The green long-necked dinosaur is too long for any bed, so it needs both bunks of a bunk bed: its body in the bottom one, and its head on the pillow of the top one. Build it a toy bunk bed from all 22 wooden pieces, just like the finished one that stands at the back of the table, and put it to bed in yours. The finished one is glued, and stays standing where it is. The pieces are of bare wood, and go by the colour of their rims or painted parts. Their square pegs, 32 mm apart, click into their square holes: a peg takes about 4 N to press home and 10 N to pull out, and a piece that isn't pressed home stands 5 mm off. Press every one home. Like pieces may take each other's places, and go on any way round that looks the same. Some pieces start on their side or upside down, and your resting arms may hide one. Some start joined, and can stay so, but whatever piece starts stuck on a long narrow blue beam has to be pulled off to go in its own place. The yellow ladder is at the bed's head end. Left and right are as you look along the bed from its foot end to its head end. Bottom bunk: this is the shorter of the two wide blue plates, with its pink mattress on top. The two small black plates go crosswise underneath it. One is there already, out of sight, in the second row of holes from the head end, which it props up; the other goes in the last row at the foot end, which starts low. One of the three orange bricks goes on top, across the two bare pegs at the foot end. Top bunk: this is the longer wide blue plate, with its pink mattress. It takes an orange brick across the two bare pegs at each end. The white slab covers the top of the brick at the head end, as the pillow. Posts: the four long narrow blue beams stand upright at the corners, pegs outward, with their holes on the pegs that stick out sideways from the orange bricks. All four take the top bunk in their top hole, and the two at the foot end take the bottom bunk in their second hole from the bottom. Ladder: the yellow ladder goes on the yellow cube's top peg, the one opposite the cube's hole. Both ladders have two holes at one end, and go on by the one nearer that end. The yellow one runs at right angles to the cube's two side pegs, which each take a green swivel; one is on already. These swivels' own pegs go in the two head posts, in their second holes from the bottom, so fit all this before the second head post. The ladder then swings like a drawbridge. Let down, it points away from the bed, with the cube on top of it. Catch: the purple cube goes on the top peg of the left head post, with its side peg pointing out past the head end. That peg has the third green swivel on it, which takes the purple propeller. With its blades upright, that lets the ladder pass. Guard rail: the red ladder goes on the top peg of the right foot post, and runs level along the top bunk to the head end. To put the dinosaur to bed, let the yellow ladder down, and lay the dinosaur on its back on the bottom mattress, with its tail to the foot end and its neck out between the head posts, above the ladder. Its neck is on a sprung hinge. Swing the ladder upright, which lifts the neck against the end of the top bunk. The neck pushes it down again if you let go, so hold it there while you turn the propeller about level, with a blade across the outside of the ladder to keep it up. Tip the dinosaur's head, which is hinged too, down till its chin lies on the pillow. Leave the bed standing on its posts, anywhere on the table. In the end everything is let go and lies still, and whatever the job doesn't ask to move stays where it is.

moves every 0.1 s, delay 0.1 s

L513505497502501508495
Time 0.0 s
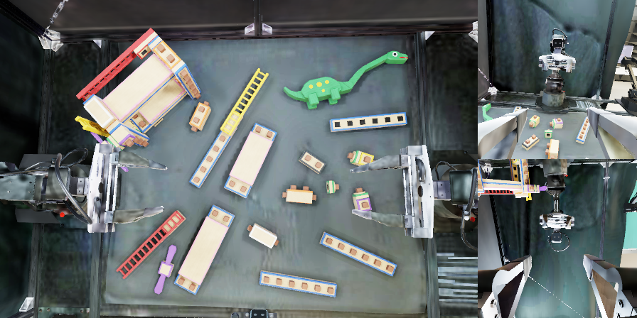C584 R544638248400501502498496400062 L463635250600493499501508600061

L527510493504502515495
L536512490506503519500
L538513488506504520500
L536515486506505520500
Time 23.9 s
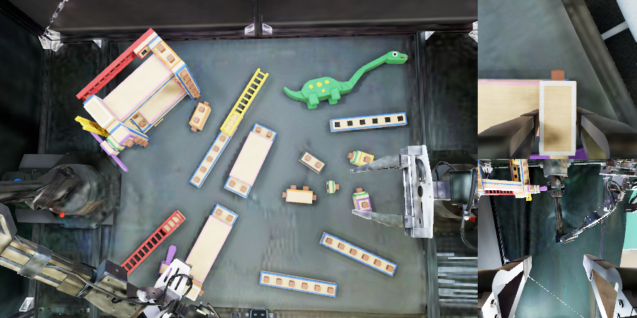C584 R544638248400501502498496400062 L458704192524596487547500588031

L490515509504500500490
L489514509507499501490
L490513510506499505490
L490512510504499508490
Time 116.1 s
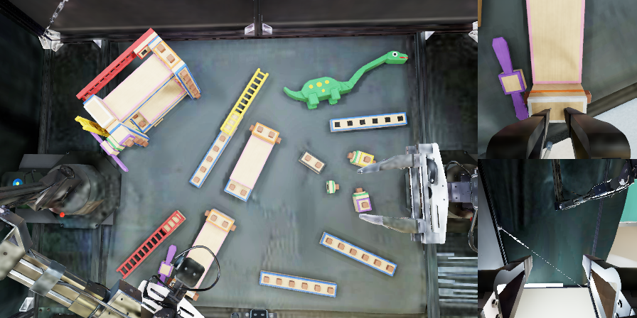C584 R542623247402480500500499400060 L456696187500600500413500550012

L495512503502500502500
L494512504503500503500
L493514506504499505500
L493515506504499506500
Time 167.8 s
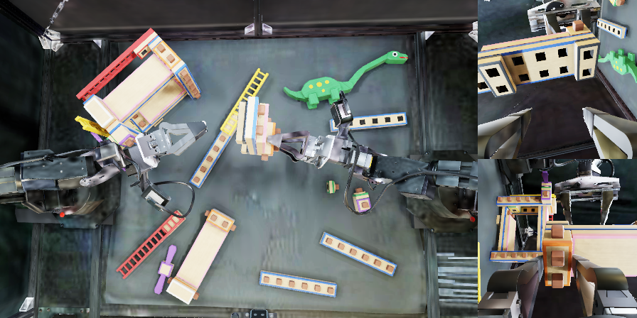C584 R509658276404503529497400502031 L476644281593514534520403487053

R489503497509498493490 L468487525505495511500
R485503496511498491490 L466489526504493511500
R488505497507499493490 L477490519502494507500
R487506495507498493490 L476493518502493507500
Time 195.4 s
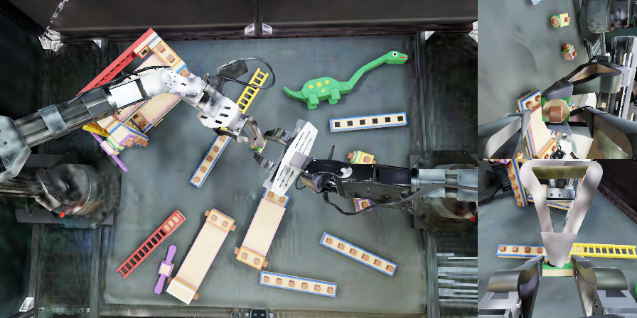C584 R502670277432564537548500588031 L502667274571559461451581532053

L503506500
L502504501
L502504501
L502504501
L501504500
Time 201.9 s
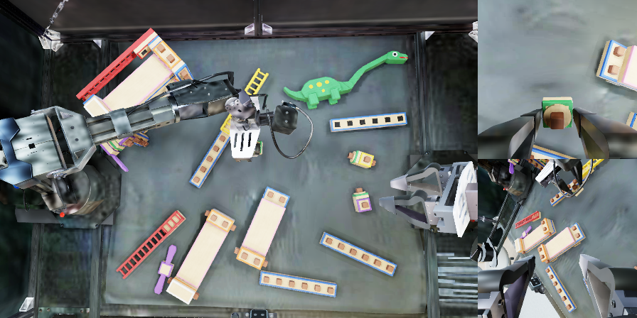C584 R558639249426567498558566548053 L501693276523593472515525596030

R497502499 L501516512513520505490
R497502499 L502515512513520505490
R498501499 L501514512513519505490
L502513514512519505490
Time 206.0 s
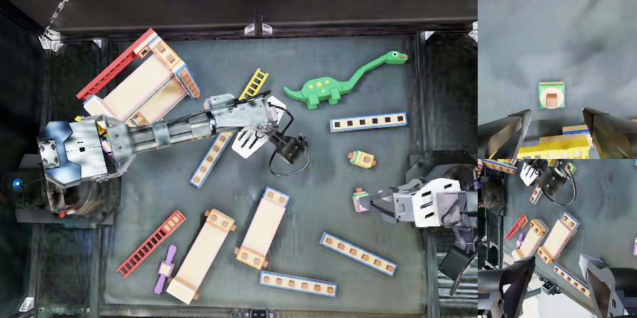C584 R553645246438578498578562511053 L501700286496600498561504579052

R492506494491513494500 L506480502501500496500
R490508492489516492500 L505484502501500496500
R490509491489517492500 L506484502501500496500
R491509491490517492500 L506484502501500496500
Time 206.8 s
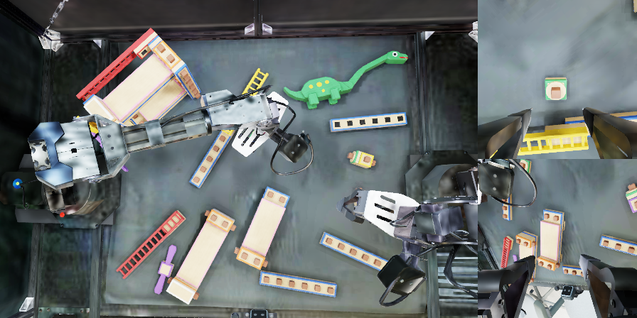C584 R546653239455589500582542462053 L502695287499600499561501579052

R491510487493518494500 L501498500
R491510485493518494500
R490510484493519494500
R491511482493519494500
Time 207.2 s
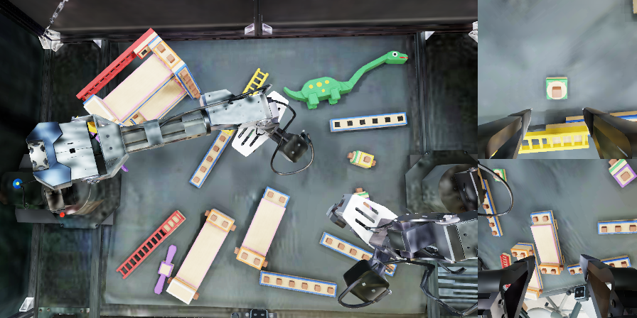C584 R543657234462593502575532442053 L502695287499600500561501579052

R491512481494519494500
R492513479495519494500
R492513477495519495500
R493515474494519495500
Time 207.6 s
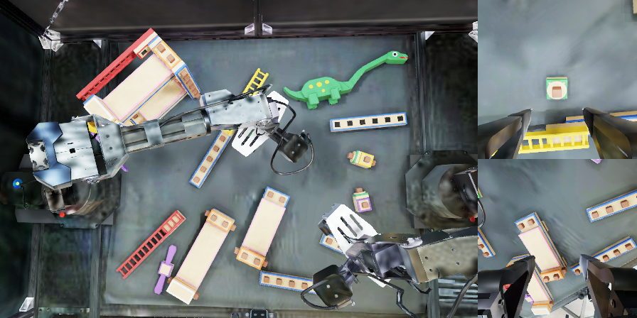C584 R540664227472596503560520422053 L502695287499600500561501579052

R493516472494519495500
R495517469494519495500
R496518467495518495500
R498510477497511497500
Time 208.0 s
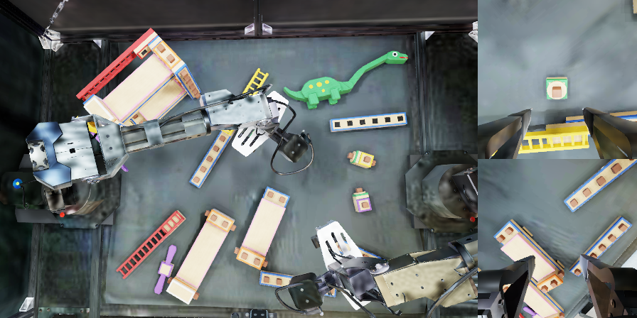C584 R537672216481598503539510408053 L502695287499600500561501579052

R499510477497511498500
R499513474496514498500
R500510476496512498500
R501511474497511498500
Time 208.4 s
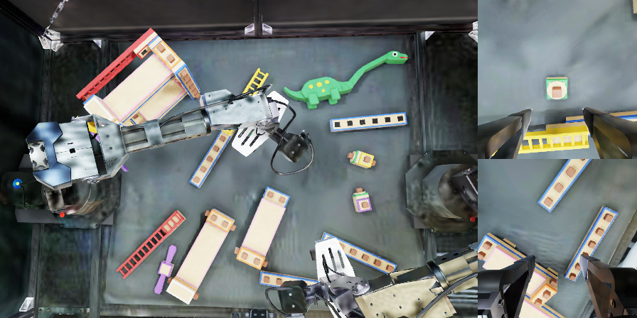C584 R537679208488599503523506403053 L502695287499600500561501579052

R502513473497514497500
R501510476498512498500
R503511475498512498500
R503512475498513498500
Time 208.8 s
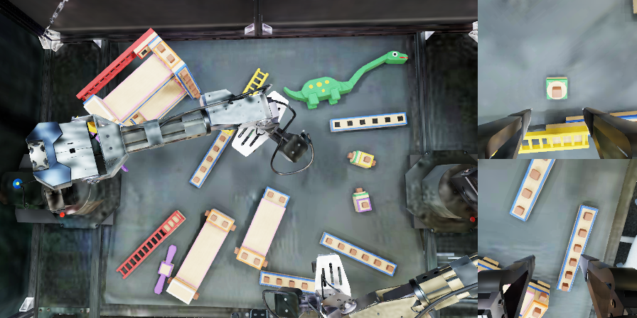C584 R538686199494600503506503400053 L502695287499600500561501579052

R504511477498511498500
R503510483499508499500
R502508488499505500500
R501507492499504501500
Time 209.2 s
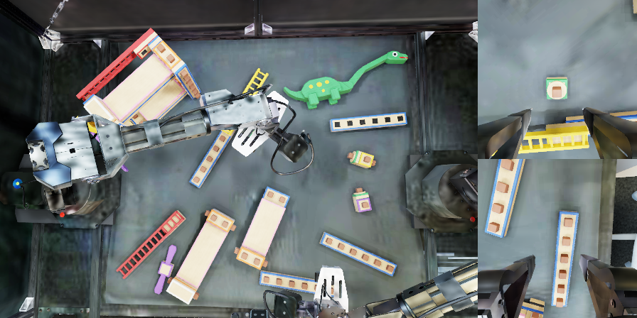C584 R540694191499600503491503400053 L502695287499600500561501579052

R501504494499503501500
R501502495
R501501496500501501500
R501501497500502501500
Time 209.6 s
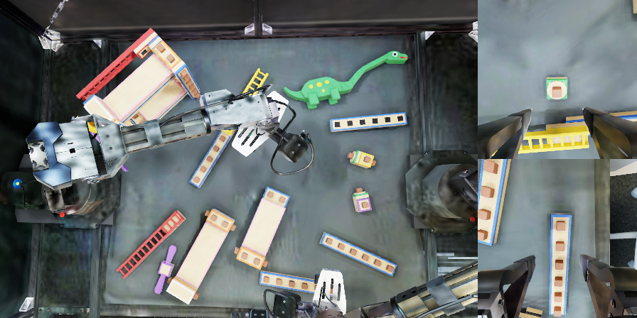C584 R540698189500600503487503401053 L502695287499600500561501579052

R502501497
R501500497499501501500
R501498498
R501495499
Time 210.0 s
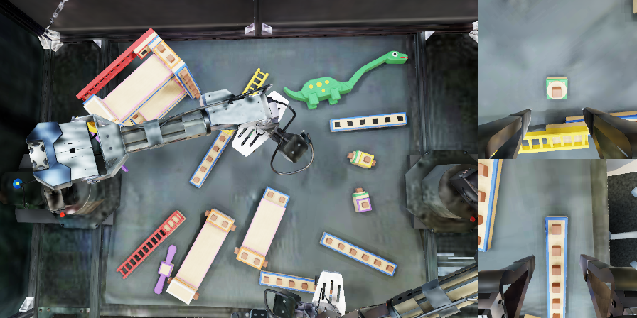C584 R540700188501600503485503401053 L502695287499600500561501579052

R501493500
R501493501
R501493502
R501493501
R501493501
R501493501
R500495501
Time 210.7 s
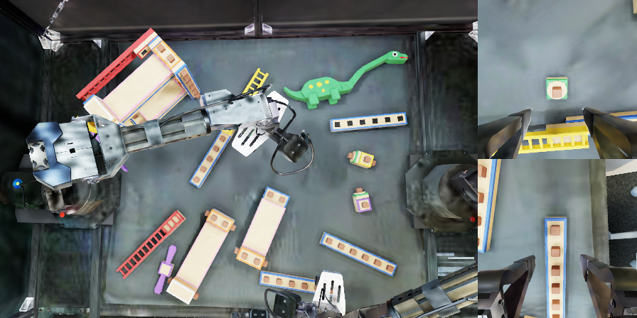C584 R541699188500600502485502401053 L502695287499600500561501579052

R500497501
hold
hold
hold
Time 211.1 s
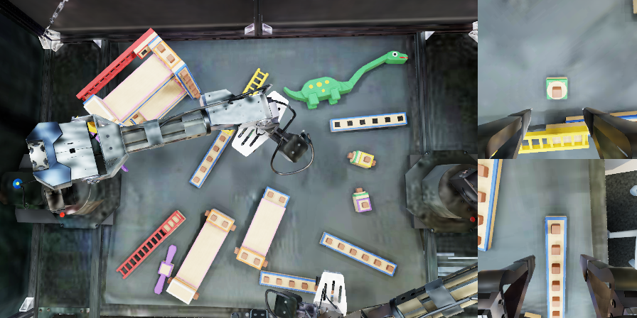C584 R541699188500600502485502401053 L502695287499600500561501579052

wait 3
R500511500
R500520500
R500520500
R501521501
R501520501
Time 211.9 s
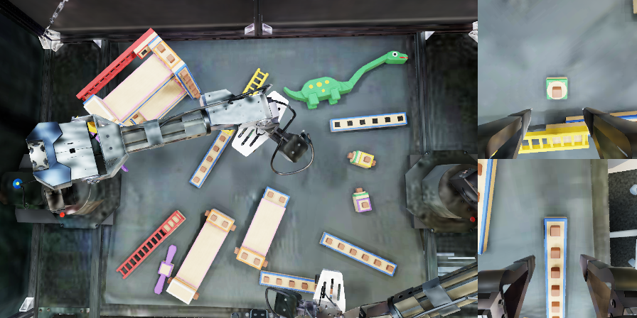C584 R540702188499600501485501401053 L502695287499600500561501579052

R501520501
R501518501
R501515501
R501515501
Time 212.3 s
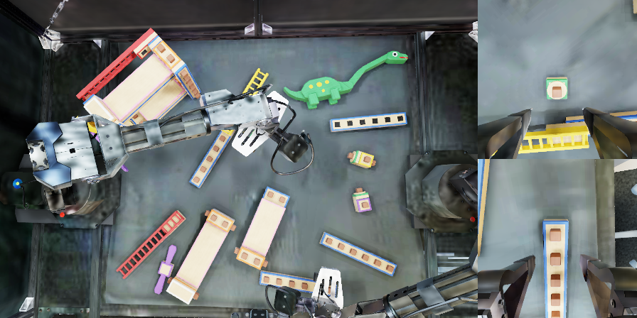C584 R541707188499600501485501401053 L502695287499600500561501579052

R500514501
R501515501
R501515501
R501512501
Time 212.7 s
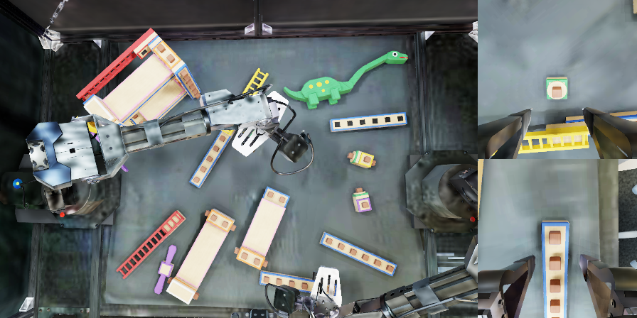C584 R540710188499600501485501401053 L502695287499600500561501579052

R501508501
R501507501
R501507501
R501506501
R501506501
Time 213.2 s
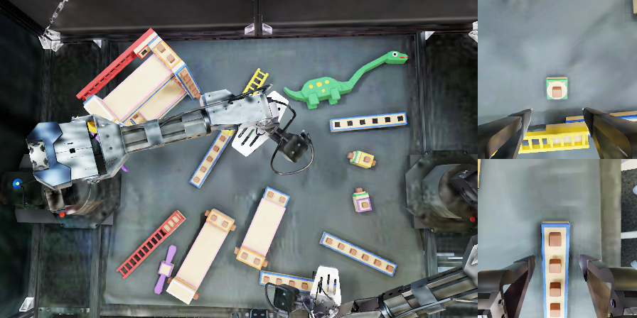C584 R541711188499600501485501401053 L502695287499600500561501579052

R501504501
R501503501500501499460
R500501500500501500460
R500501500500501500460
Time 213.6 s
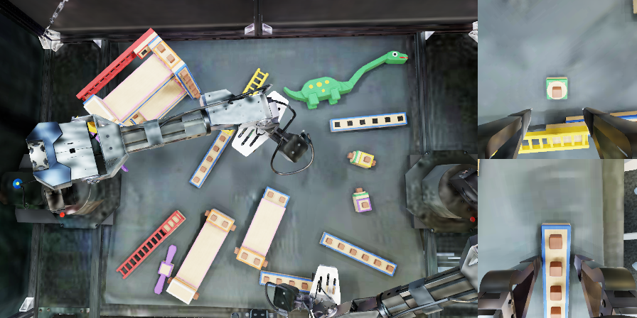C584 R541712188500600502485502401036 L502695287499600500561501579052

R500501500500501500470
R500500500500501500470
R500501500500500500470
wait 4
R499491500 L508494492503498493500
R499482500 L515488486506495487500
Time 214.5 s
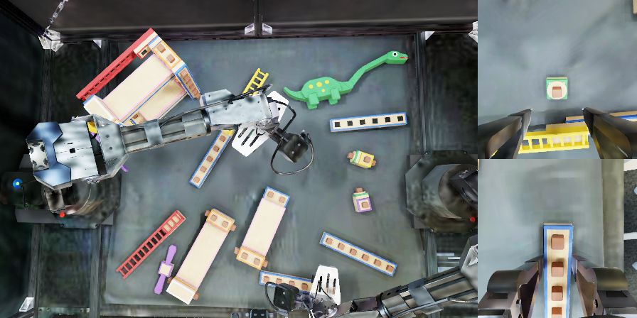C584 R541712188500600502484502401031 L502695287500600500561500579052

R499471499 L519483478507494482500
R496461497 L519483473507494480500
R486459490491500507490 L516486471505494480500
R479461484485500511490 L512487472503494480500
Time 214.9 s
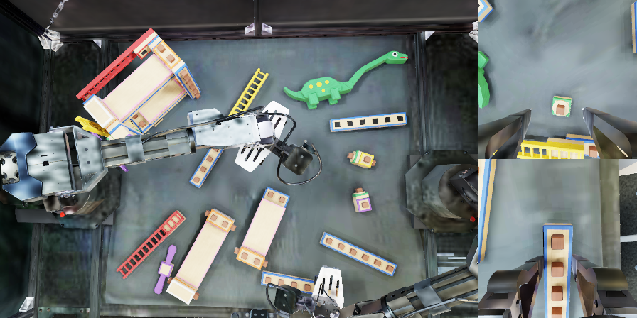C584 R542706189501600503484503401031 L509689280521597509552481583052

R471465482482500515490 L506491470500494480500
R468468484481500516490 L502494469498494479500
R467469487482501517490 L494501467495493480500
R467468489483502518490 L488507466493493481500
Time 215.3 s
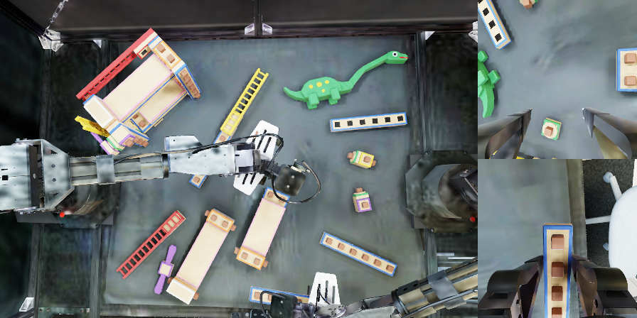C584 R532695182484597481486478403031 L511685267547588512535469588052

R468465492484502518490 L482511465491495483500
R469464495485502518490 L480514464490497484500
R476470498489502514490 L485513474492498489500
R477471500491503514490 L486513473492500491500
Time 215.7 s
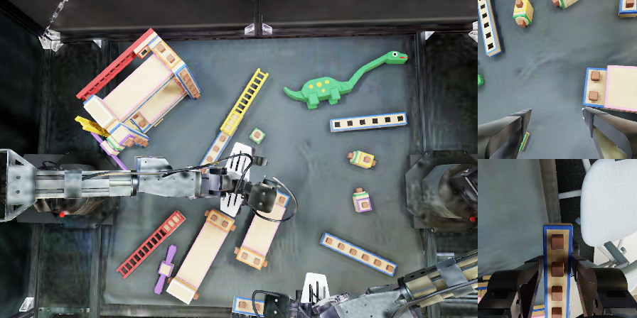C584 R522687180467588466489460409031 L505687255564577506524474594052

R476469502491503515490 L485515469491502491500
R477469503491503515490 L486514468492503491500
R476466506491504516490 L487514464491504491500
R475464507491505517490 L487515462491506491500
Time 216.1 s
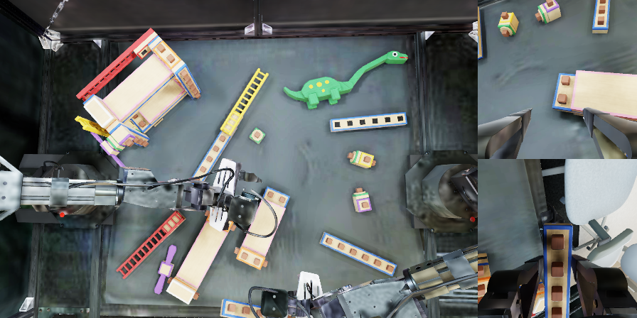C584 R516680180453579459492450413031 L501690245573569497522481596052

R478467506493504515490 L489514468493506493500
R477466507493505517490 L488513466493507493500
R476465509493506519490 L487513464492508492500
R481471508495505515490 L489512472494506495500
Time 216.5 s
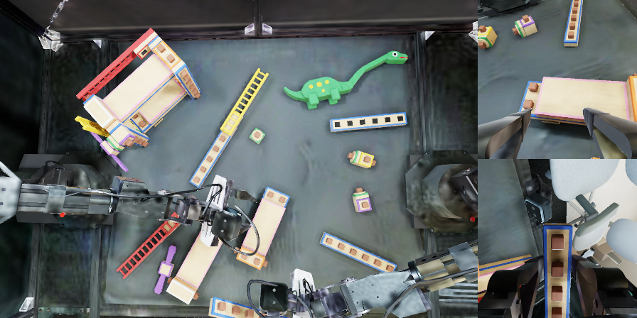C584 R509671181438565456497442418031 L499691233580558485527487595052

R481473511496506516490 L488514474495506497500
R479473512496508519490 L487515475495506497500
R479477515498511522490 L486516474494506497500
R481484515500512522490 L486515474494506498500
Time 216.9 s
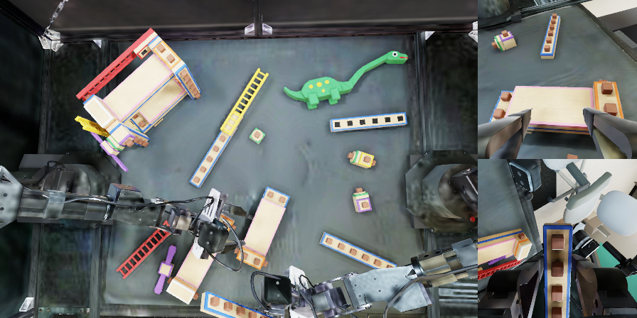C584 R502666184423550459502438421031 L496691224583550475533491594052

R489502513505514519490 L487515476495506498500
R497521509508515515490 L487515478495505498500
R506533506512513511490 L491517479496505499500
R511536507514512508490 L495519479496504500500
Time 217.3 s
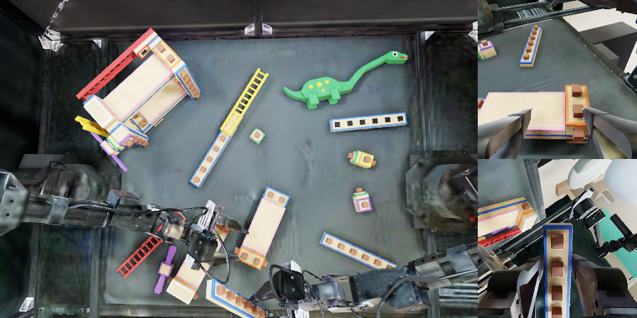C584 R499669188410536475501444417031 L493692217584544468538495592052

R510528505512509506490 L497518485497503501500
R513527508514508504490 L505519488499502502500
R516529512517509504490 L513521489
R513522509513506503490 L512519492
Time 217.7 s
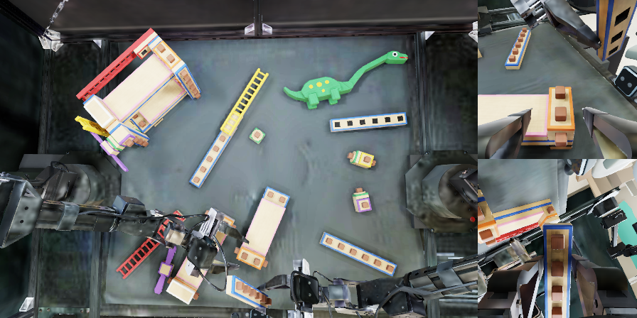C584 R504682192406533493493460408031 L495695211583542464541498591052

R515520510514506503490 L511518492
R518521515517507503490 L511517493
R523523518521509504490 L508515495
R523519517520508504490 L503513496
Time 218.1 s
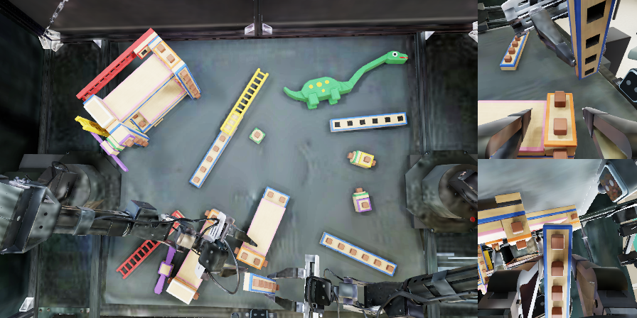C584 R510690197405529507486478403031 L499698209583542464540499591052

R517513512515505502490 L500511498
R509512511511504501490 L499510498
R504514511509503501490 L499510499
R503514509508502501490 L499510499
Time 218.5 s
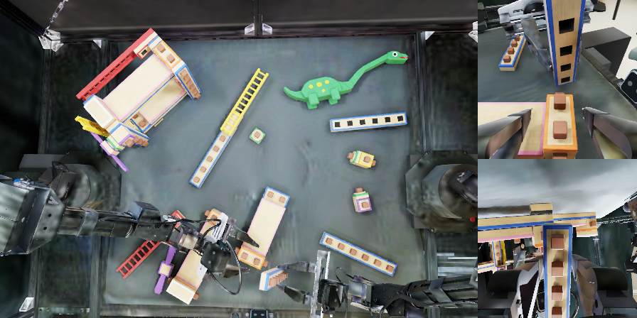C584 R514695201405525517480492402031 L499698209583542464540499591052

R503510506506501501490 L499508499
R500508504504500501490 L500504499
R498507502 L500502499
R497507502
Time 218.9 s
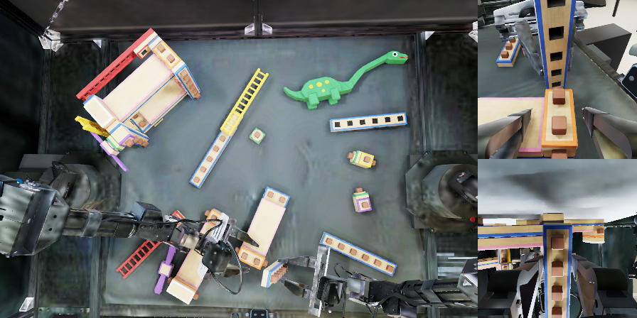C584 R514698203405523519480497402031 L499700209583543464541498591052

R495506503
R495504502
R496501503 L500500500500500500460
R496498501 L500500500500500500460
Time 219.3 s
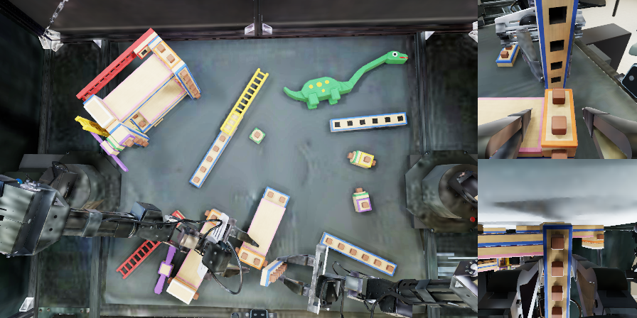C584 R514701203405524519480498402031 L499700209583543464541498591040

R497497501 L500500500500500500460
R497497501 L500500501500500500470
R497497501 L500500501500500500470
R497497500 L499500500500500500470
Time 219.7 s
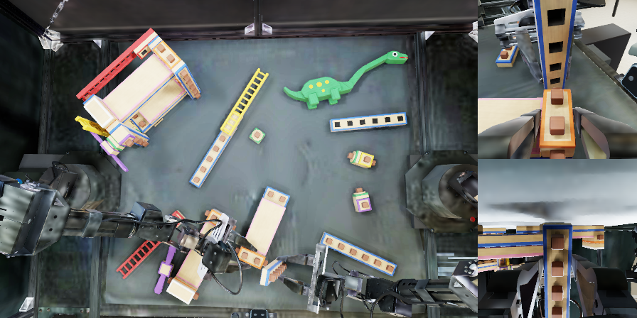C584 R514701203405523519480498402031 L499700209583543464541498591031

R498498500
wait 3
L500502500
L500504501
L500504500
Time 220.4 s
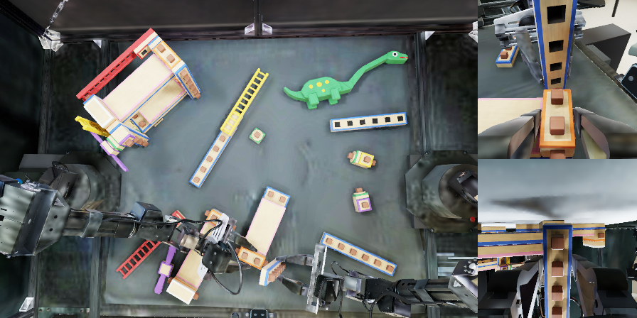C584 R513700203404523519480497402031 L499700209583543463541498591031

L499504500
L499504501
L499504501
L499504501
L499504500
L499504500
L499503500
R499500502 L499503501
R497500503500501499490 L499503501
R496500504 L499503501
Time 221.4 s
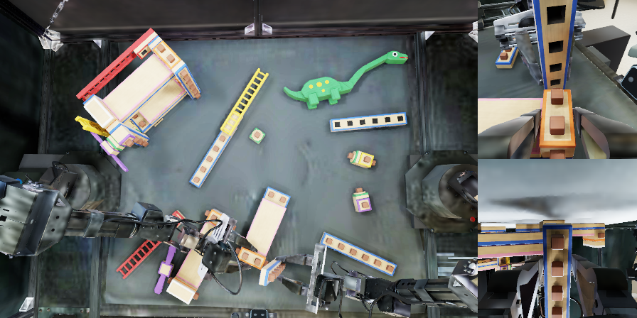C584 R513700204404523519480497402031 L500700209583542463541498591031

R496499503 L499503500
R497499502 L499503500
R498499500 L499503500
R499498498 L499503501
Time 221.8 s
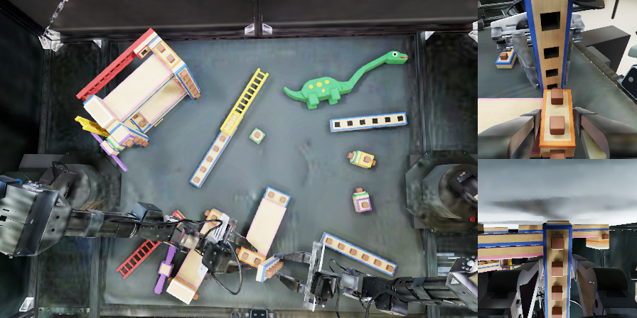C584 R512701205405523520479498402031 L500700209583542463541498591031

R499498498 L499503501
R500498498 L499503501
R500498498 L499503500
L499503500
L499503500
L499503501
R498498500 L499503501
R495497500 L499503501
R496497501 L499503500
R497498501 L499503500
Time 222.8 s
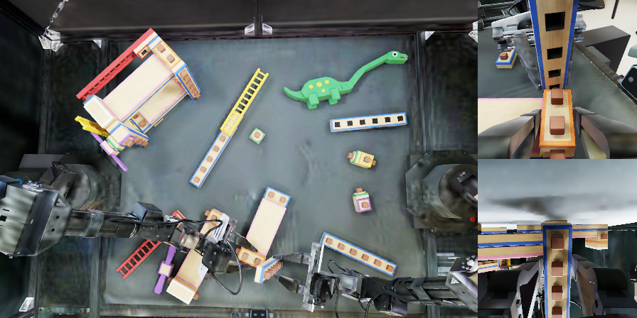C584 R511700204405524520479498402031 L500700209583542463541498591031

R499498501 L499503500
L499503501
L499503501
L499503501
L499503500
L499503500
L499503500
L499503501
R499501501 L499503501
R498501501 L499503500
R498500500 L499503500
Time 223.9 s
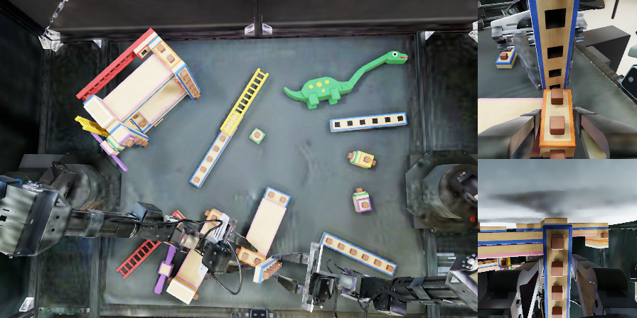C584 R511700205405523520479497402031 L500700209583542463541498591031

L499503500
L499503501
L499503501
L499503501
L499503500
L499503500
L499503500
L499503501
L499503501
L499503501
L499503500
R501500500 L499503500
R502500499 L499503500
R500501496 L499503501
R499502494 L499503501
R498503493 L499503501
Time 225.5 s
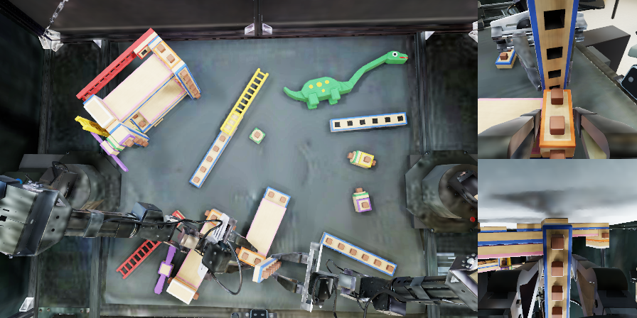C584 R511700205405524520479497402031 L500700209583542463541498591031

R498504493 L499503500
R498505494 L499503500
R498506494 L499503501
R498508493 L499503501
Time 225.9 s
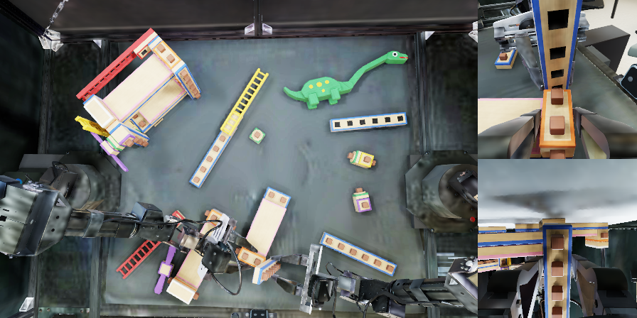C584 R510700204405523521478497403031 L500700208583542463542497591031

R498507493 L499503501
R498507492 L499503501
R498506493 L499503502
R498506494 L499503502
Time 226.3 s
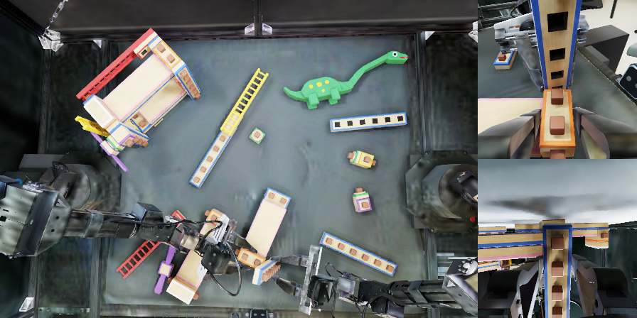C584 R510700203405523522477497403031 L499700208583542463542497591031

R499505493 L500503503
R499506494 L500503503
R499505494 L500503503
R499505494 L500503503
R499505494 L500503503
R499505494 L500503503
R500505493 L500503503
R501505493 L500503503
R501505493 L500503503
R501505494 L500503503
R501505494 L500503503
R501505494 L500503503
R501505494 L500503503
R501505494 L500503503
R501505494 L500503503
R501505494 L500503503
R501505494 L500503503
R501505494 L500503503
R502505493 L500503503
R503505493 L500503503
R503505493 L500503503
R503505493 L500503503
R503505493 L500503503
R503506493 L500503503
R503506493 L500503503
R503505493 L500503503
R503506493 L500503503
R503505493 L500503503
R502505493 L500503503
R502505493 L500503503
R500505495500499499490 L500503503
R497505496500500499490 L500503503
R496505497 L500503503
R497505497502501500490 L500503503
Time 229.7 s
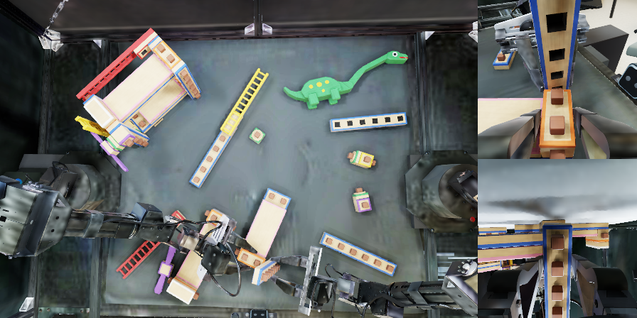C584 R510700203405523523476496403031 L499700208583542462542497590031

R497506497502503501490 L500503503
R497506498503504502490 L500503503
R497505497502504503490 L500503503
R497505498503504503490 L500503503
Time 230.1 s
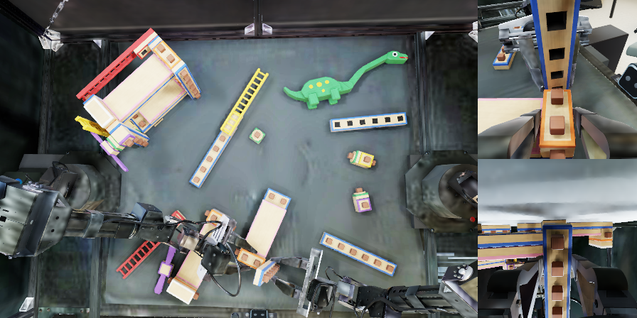C584 R510701203406520528471498404031 L499700208583542462543497590031

R497504499504503504490 L500503503
R497505499505502503490 L500503503
R497504499505502504490 L500503503
R497504500505502503490 L500503503
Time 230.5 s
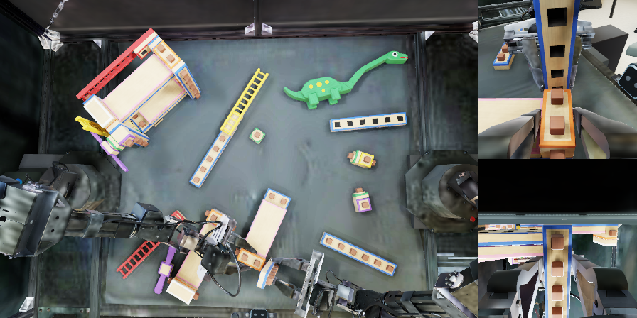C584 R510701203407513533467501406031 L499700208583542462543497590031

R497504501504503504490 L500503503
R497504501502503504490 L500503503
R497504502501503505490 L500503503
R497503502500503506490 L500503503
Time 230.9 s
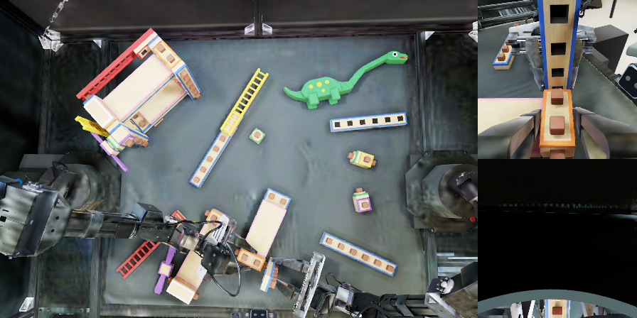C584 R510701203407507537463502407031 L499700208583542462542497590031

R497502503499504506490 L500503503
R497502503498504506490 L500503503
R497502504498504506490 L500503503
R497502505501503504490 L500503503
